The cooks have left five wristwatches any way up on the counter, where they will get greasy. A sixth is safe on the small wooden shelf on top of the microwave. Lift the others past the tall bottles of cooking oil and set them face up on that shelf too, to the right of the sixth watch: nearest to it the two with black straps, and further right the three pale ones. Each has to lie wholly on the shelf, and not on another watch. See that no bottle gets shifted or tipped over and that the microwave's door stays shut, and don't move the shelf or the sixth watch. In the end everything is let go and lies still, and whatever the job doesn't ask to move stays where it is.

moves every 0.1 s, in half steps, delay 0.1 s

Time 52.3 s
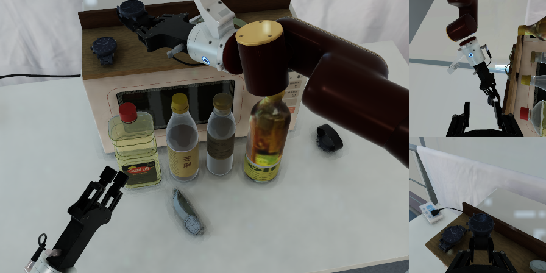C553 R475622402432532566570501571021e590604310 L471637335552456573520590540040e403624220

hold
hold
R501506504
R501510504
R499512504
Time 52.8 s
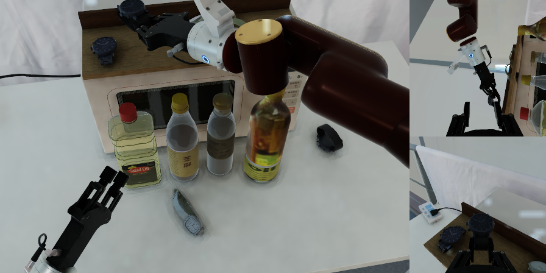C553 R475623402433532567570501571021e590604310 L471637335552456573520590540040e403624220

R497516504502500502490
R497516504
R500520502
R500516502
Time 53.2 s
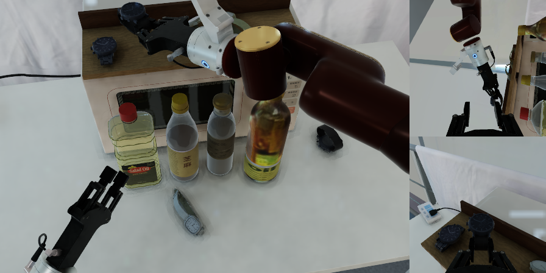C553 R474626403432531567570501571021e590605310 L471637335552456573520590540040e403624220

R500516502
R500516502
R500516502
R500516502
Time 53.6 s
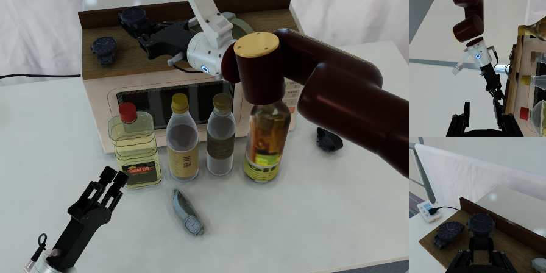C553 R474628403432531567570501571021e589606309 L471637335552456573520590540040e403624220

R500516502
R500514502
R500512502
R500512502
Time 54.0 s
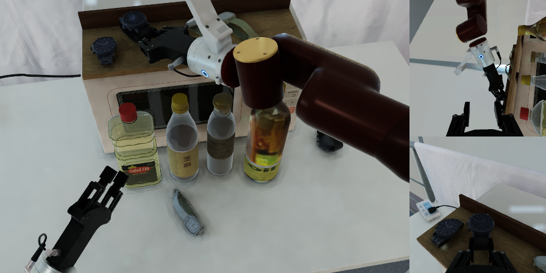C553 R474631403432531567570501571021e589608309 L471637335552456573520590540040e403624220

R500512500
R500512500
R500512500
R500508502
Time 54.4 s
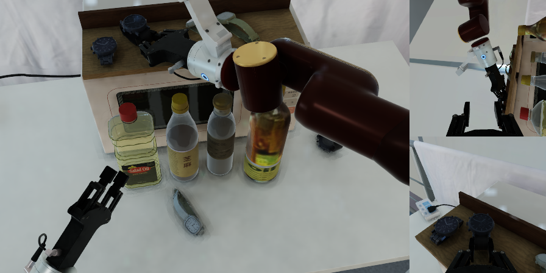C553 R474632403432531567570501571021e589608309 L471637335552456573520590540040e403624220

R500508500
R500508500
R500508500
R500508500
R502508500
R502506498
R500500500
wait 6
R500500500500500500526 L476496484498500502500
R500500500500500500526 L450492469495502503500
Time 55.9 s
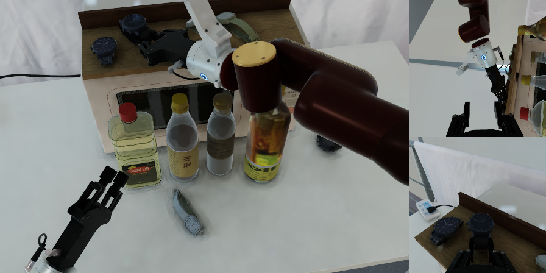C553 R474633404432531567570501571023e588608309 L470637334553456573520590539040e403623220

R500498500502500502521 L453496473
R500494500502500502506 L455496473500500498500
L446494466501500494500
R500496500 L453502475
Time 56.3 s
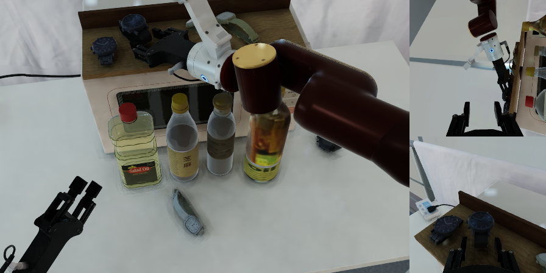C553 R474633404432531567570501571045e589609309 L460634328553456572521590539040e401616214

R505490497 L453502475500498502500
R509484491 L446498466502498502500
R509484491 L453502473
R514476484 L482508487
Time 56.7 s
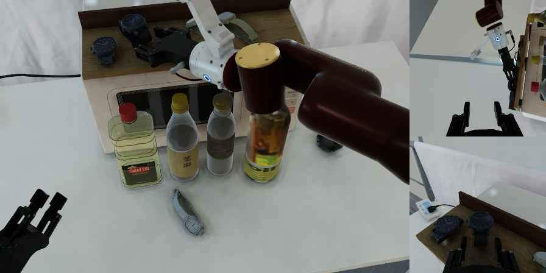C553 R475632403432531567570501571046e591608309 L450632322552455573521589540040e400611209

R521468477 L497506495
R516478456499502490500 L500506498
R505498436499506478500 L500506498
R492500444500502484500 L502506498
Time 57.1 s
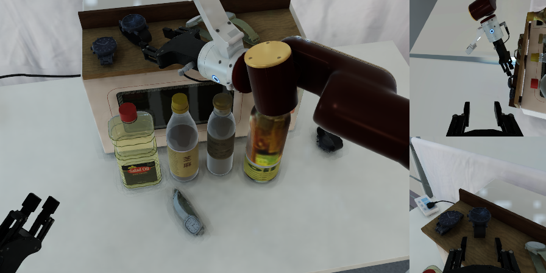C553 R480629397436535569573497569046e596607309 L448633321552455573521589540040e400610209

R487512448502500488500 L502506498
R491532446500502486500
R483540433498500484500
R485544435498502486500e486530498
